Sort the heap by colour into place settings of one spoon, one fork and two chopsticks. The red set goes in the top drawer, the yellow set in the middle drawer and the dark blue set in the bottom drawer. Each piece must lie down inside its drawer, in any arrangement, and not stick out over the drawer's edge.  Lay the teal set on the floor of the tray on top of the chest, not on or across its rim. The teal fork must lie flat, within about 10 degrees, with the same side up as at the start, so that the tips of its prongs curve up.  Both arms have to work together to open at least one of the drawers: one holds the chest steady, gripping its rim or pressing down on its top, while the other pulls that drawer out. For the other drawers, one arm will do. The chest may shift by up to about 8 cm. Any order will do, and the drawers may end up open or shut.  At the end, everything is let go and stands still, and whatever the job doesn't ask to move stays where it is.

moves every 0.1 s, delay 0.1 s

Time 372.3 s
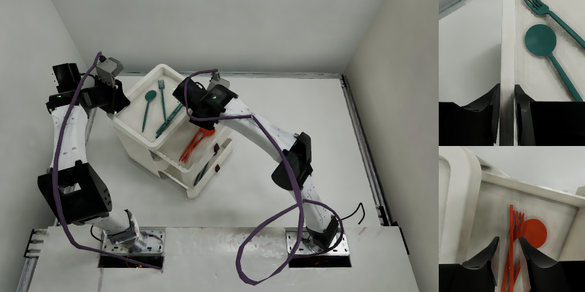C560 R487690386499577564591527469021 L428681395551551570580501441015

R540471519498484496500
R538485519496481494500
R533491515494478493500
R530489513495477494500
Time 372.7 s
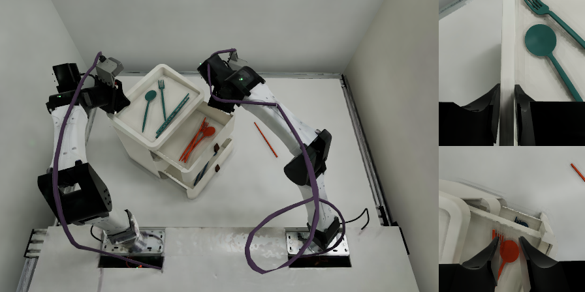C560 R502681395498577564594523476021 L428681395551551570580501441015

R529490512495476494492
R530491512496476494492
R529493511497477495494
R527505509498477495500
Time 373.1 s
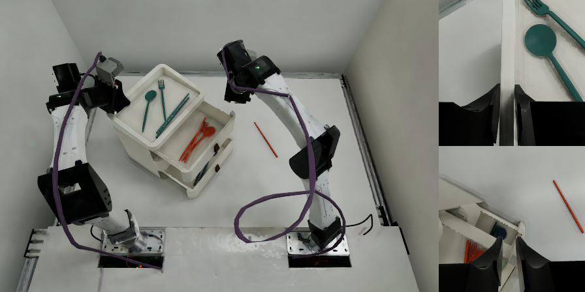C560 R513682401494580559598514490014 L428681395551551570580501441015

R523515507498477496500
R520521506499477497500
R512523509502479500500
R508524511505480502500
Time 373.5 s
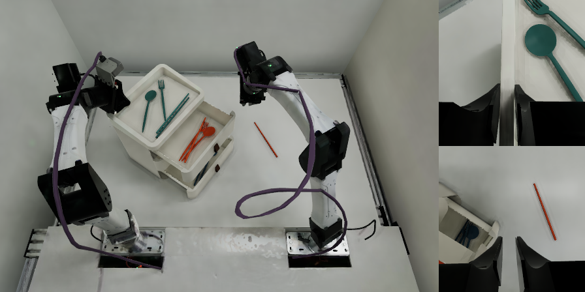C560 R524691403493585552600505504014 L428681395551551570580501441015

R505525510507482503500
R504525511508482504500
R503523514509483504500
R504523516509483504500
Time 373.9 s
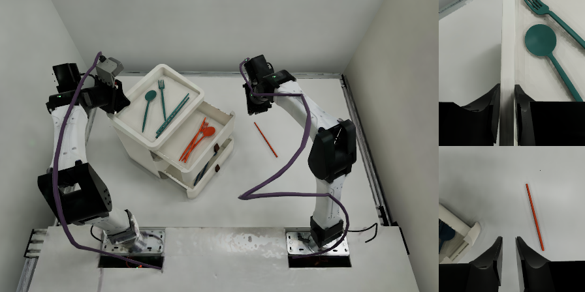C560 R531705403490586550599502517014 L428681395551551570580501441015

R504524516509483504500
R505526515508483504500
R505525514508483504500
R504524515508485504500
